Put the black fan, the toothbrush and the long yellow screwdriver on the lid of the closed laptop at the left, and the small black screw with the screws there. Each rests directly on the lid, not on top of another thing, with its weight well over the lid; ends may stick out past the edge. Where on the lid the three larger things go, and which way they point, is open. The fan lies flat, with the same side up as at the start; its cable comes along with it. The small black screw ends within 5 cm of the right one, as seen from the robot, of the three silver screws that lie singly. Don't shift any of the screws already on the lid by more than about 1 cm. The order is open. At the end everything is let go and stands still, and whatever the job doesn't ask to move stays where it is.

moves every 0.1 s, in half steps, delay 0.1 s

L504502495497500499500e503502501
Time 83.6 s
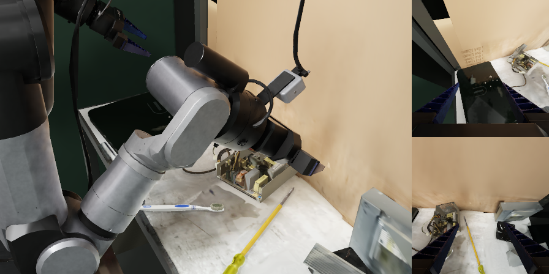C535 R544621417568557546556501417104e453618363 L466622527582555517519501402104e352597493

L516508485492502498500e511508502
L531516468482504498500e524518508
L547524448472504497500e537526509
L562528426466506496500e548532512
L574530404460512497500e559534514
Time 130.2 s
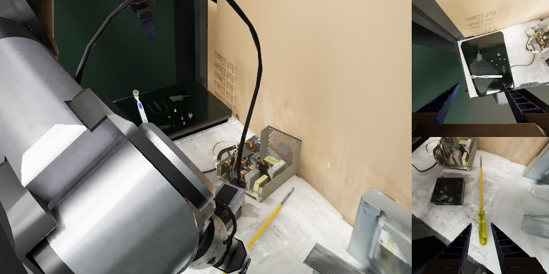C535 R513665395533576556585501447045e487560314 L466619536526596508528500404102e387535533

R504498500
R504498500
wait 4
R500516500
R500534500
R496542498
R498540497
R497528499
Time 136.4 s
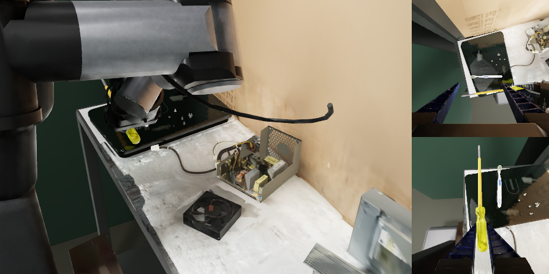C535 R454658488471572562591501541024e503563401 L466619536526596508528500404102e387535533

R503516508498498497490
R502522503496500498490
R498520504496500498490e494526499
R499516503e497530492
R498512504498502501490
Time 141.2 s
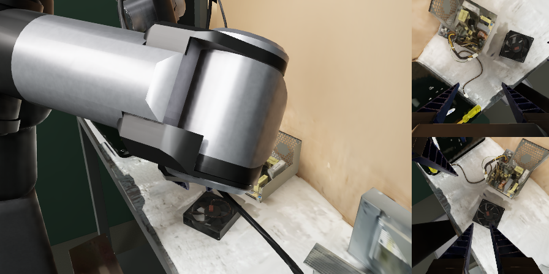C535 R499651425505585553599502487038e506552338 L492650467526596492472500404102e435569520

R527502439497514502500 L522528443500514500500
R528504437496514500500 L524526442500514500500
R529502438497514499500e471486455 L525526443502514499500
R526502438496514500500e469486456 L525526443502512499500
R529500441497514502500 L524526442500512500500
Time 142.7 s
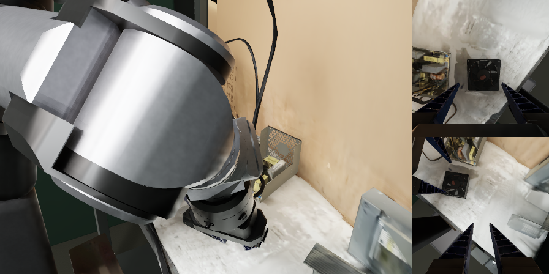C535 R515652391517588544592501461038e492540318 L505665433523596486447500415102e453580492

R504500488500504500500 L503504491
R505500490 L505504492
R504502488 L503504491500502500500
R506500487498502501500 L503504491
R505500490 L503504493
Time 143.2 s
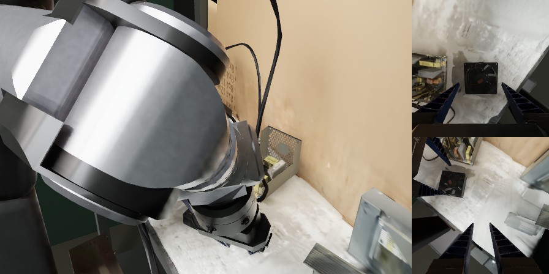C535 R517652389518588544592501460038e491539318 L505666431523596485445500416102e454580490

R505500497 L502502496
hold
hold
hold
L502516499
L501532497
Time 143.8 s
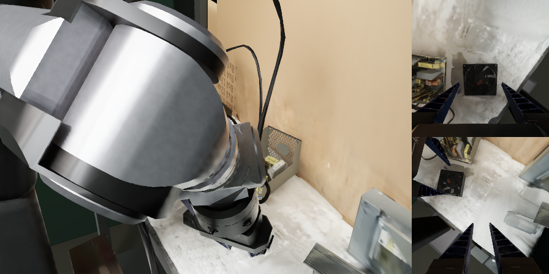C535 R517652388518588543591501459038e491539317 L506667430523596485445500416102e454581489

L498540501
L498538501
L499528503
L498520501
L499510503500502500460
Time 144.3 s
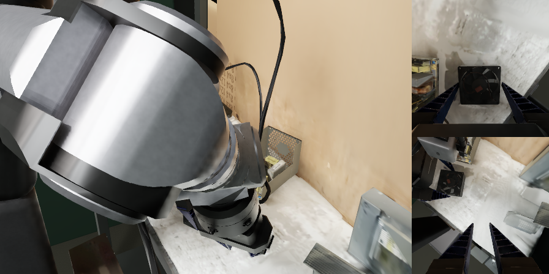C535 R517652388518588543591501459038e491539317 L506674430523596485445500416102e453584486

L498504501501502502460
L500502500501500502460
L498502501500498500460
L498502501500498500460
L498502501500500500460
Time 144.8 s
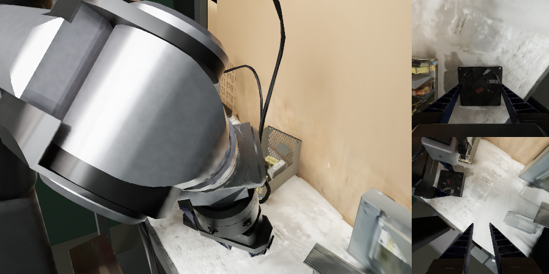C535 R517652388518588543591501459038e491539317 L506675430522596485445500417089e453584486

L498490501
L498478501
L498444511
L496416519
L499442513
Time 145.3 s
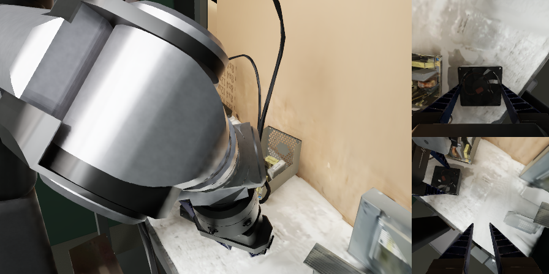C535 R517652388518588543591501459038e491539317 L505668432521597486445500417089e454582489

L501480497e505482508
L501496497e504490500
L504496502
hold
hold
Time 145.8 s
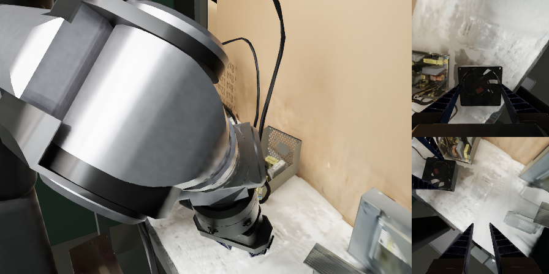C535 R517652388518588543591501459038e491539317 L504664433522596485445500417089e453577494

hold
L492488524
L482480550
L477478560
L472478556500498500490
L475478557
L475482557
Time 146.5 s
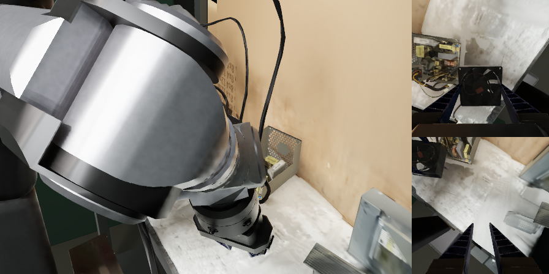C535 R517652388518588543591501459038e491539317 L500659446523596486446501416089e449574505

L476484558498498501490
L476484558
L479484559
L479486559500498500490
L480490561
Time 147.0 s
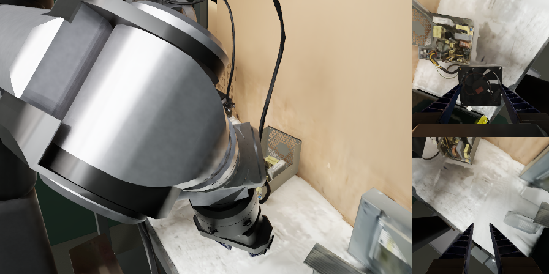C535 R517652388518588543591501459038e491539317 L494654462523596486447501415089e439569517

L480492561
L481492562498498501490
L482494564
L485496565500496500490
L485498565
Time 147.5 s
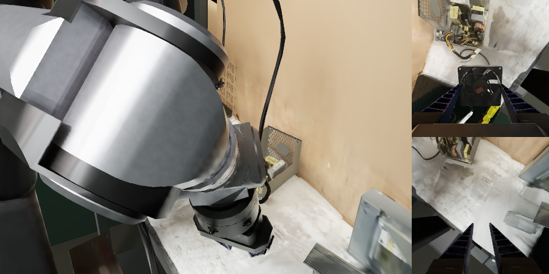C535 R517652388518588543591501459038e491539317 L490652479523596487448500415089e428564526

L484498563
L485500565
L487502568500496500490
L489504567
L489506567
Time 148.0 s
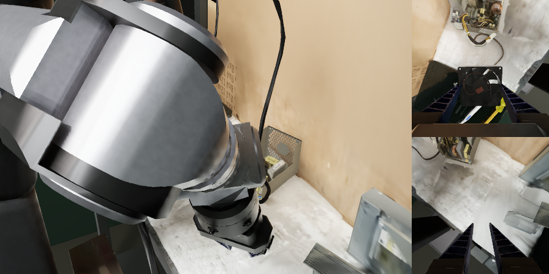C535 R517652388518588543591501459038e491539317 L486652496523596487448501414089e418560531

L490508569498496501490
L490508569
L491508570
L491508570500496500490
L491508570
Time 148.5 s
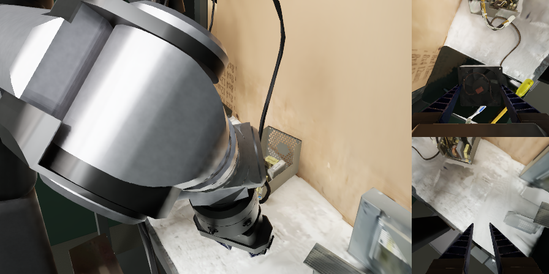C535 R517652388518588543591501459038e491539317 L483654513523596486449500414089e412558533

L490508569500494500490
L490508569
L489508571
L491508570
L490508573
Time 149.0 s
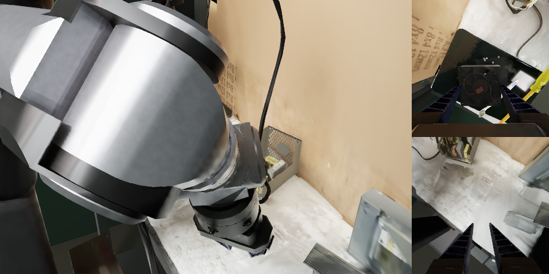C535 R517652388518588543591501459038e491539317 L481655531523596487451500413089e408558534

L491508570500494500490
L493506540
L493512533
L494518535
L492518539
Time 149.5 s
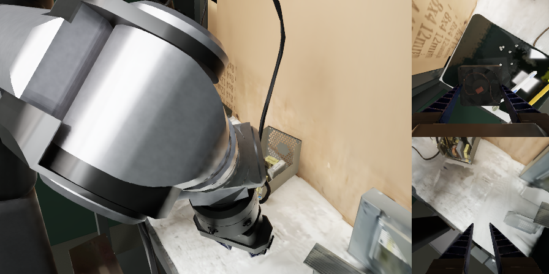C535 R517652388518588543591501459038e491539317 L479658544524596487452500412089e409560534

L496510519
L498516508
L499522503
L498522504
L498518504
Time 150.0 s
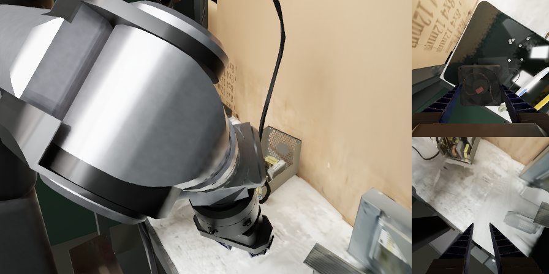C535 R517652388518588543591501459038e491539317 L478662548523596488453500412089e410563533

L499514503
L500512500
L499512503
L498512501
L499512503
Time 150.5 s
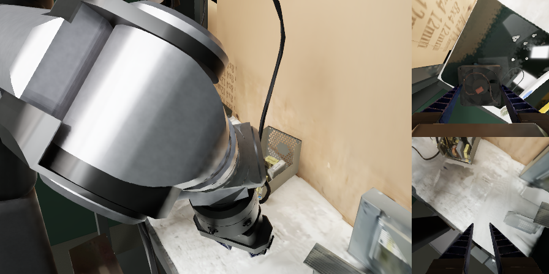C535 R517652388518588543591501459038e491539317 L478665549523596488453500412089e411566532

L500508500
L500504500
hold
hold
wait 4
L502500499500500500515
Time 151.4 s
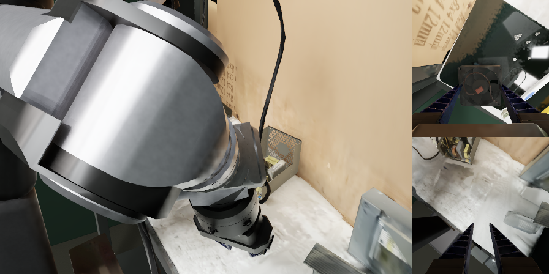C535 R517652388518588543591501459038e491539317 L478666549523596488453500412089e412566532

L500500500500500500515
L500500500500500500513
hold
hold
hold
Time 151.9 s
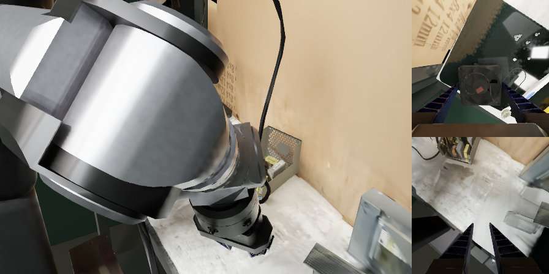C535 R517652388518588543591501459038e491539317 L478666549523596487453500412102e411564532

hold
L500462500
L500426500
L497410492
L492414477
L481420463
L474426453
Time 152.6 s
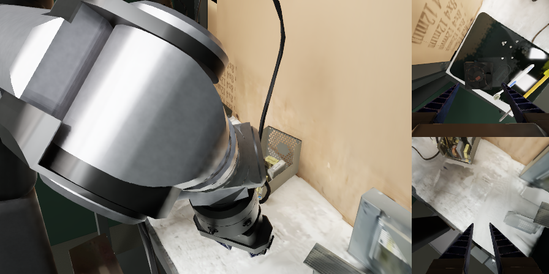C535 R517652388518588543591501459038e491539317 L476648547523596488454500411102e405555535

L469432449
L469432449
L482458469
L496488486
L498500497
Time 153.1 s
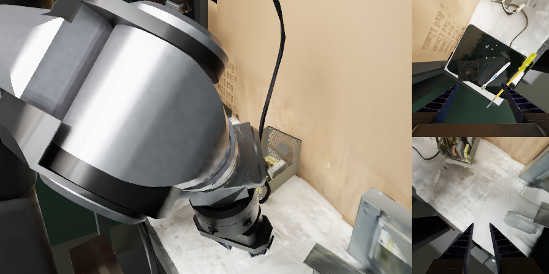C535 R517652388518588543591501459038e491539317 L470634537524596488453500412102e395544535

hold
hold
hold
hold
hold
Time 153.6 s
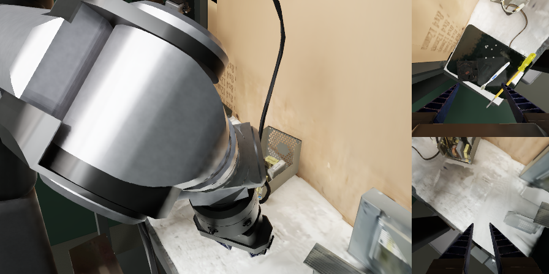C535 R517652388518588543591501459038e491539317 L470634537524596487453500412102e395544535

hold
hold
hold
hold
hold
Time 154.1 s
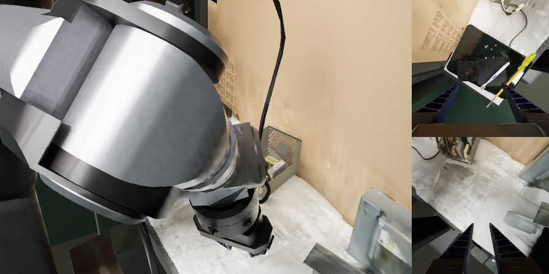C535 R517652388518588543591501459038e491539317 L470634537523596487453500412102e395544535

hold
hold
hold
hold
hold
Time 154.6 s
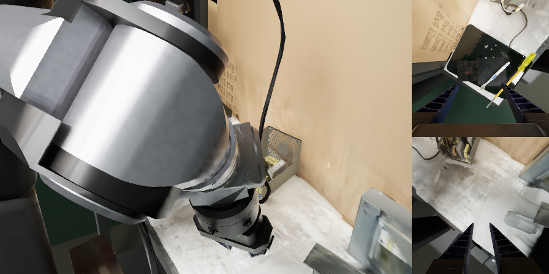C535 R517652388518588543591501459038e491539317 L470634537523596487453500412102e395544535

done
